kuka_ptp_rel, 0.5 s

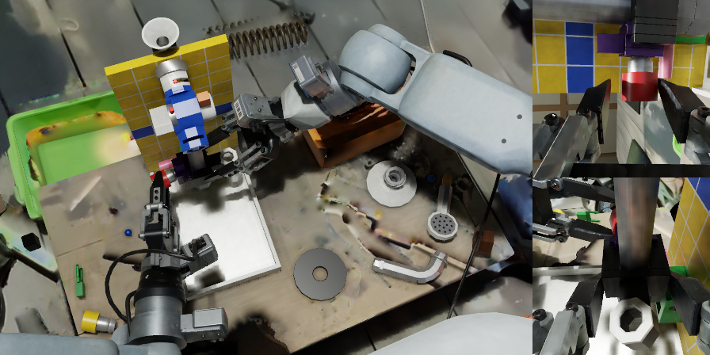R joints -21 45 -26 81 33 -7 -57, 489 -34 114, 6 86 -50, 100 -7 -1, 50. L joints -11 -60 111 -111 -44 42 -81, 478 39 120, 93 -32 -18, -19 -3 -98, 38. Camera 100 30 984, 35 -15 -92, -39 -92 0

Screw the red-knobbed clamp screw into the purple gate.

R: GRIP(8.0)
L: PTP_REL {A1 -0.15, A2 0.16, A3 1.48, A4 -1.64, A5 -1.18, A6 0.10, A7 -2.61}
L: GRIP(38.8)
